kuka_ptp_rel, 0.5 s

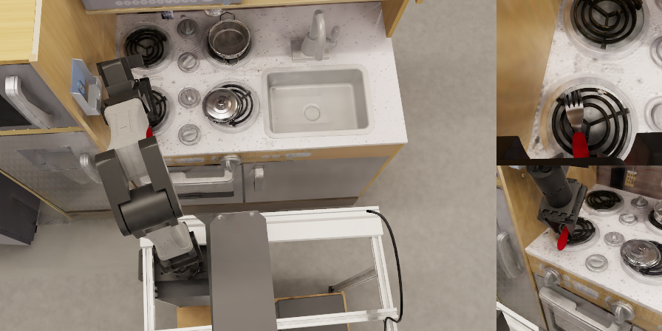R joints 17 94 52 -19 2 5, 325 93 35, 47 10 -88, 20 -98 0, 39. Camera -141 -126 1128, 30 -2 -95, -6 -100 0

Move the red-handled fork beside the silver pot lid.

PTP_REL {A1 0.01, A2 0.09, A3 0.19, A4 -0.28, A5 0.19, A6 0.30}
GRIP(0.0)
